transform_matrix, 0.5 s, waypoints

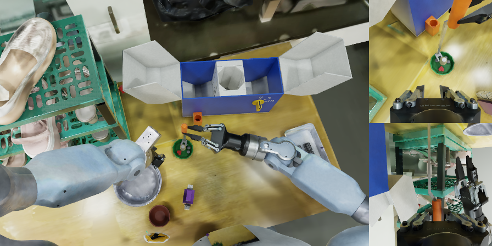R 406 4 230, 47 88 8, -88 47 0, 18. L 381 101 132, 18 -26 -95, -83 -56 0, 31. Camera 170 71 1178, 26 -7 -96, -26 -97 0
right matrix: 0.036 -0.884 0.466 0.406 0.067 0.468 0.881 0.004 -0.997 -0.001 0.076 0.230; gripper: 0.018
left matrix: 0.533 -0.828 0.175 0.381 -0.787 -0.561 -0.258 0.101 0.312 0.000 -0.950 0.132; gripper: 0.031

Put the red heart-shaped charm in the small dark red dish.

right matrix: 0.031 -0.882 0.470 0.415 0.064 0.471 0.880 -0.023 -0.997 0.002 0.071 0.247; gripper: 0.000
left matrix: 0.533 -0.828 0.175 0.381 -0.786 -0.561 -0.259 0.101 0.313 0.000 -0.950 0.132; gripper: 0.030
